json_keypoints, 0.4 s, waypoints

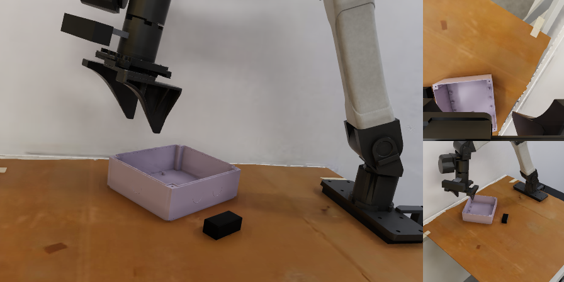R 364 -123 106, 17 4 -99, 46 -89 4, 73. Camera 448 497 257, -30 -92 -27, -95 27 14
{"arm": {"points": [344.2, -127.5, 224.6, 342.5, -81.3, 104.5, 385.5, -164.1, 108.3]}}

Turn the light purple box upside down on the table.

{"arm": {"points": [352.5, -131.6, 205.8, 327.8, -90.5, 86.3, 377.8, -169.4, 85.3]}}
